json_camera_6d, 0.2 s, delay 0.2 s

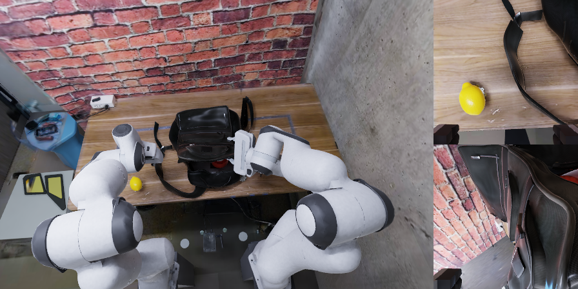R 59 20 1104, -79 -26 56, 0 91 42, 78. L -339 90 1125, 1 51 86, 100 -3 0, 77. Camera 1222, -2 -51 -86
{"right": {"position": [0.059, 0.020, 1.104], "rotation": [0.615, -0.330, 0.716, -0.003, 0.907, 0.421], "gripper": 0.078}, "left": {"position": [-0.339, 0.090, 1.125], "rotation": [-0.026, -0.862, 0.506, 1.000, -0.029, 0.002], "gripper": 0.077}}

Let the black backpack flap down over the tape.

{"right": {"position": [0.054, 0.079, 1.147], "rotation": [0.684, -0.406, 0.606, 0.025, 0.844, 0.536], "gripper": 0.078}, "left": {"position": [-0.342, 0.095, 1.114], "rotation": [0.008, -0.860, 0.510, 1.000, -0.005, -0.023], "gripper": 0.078}}
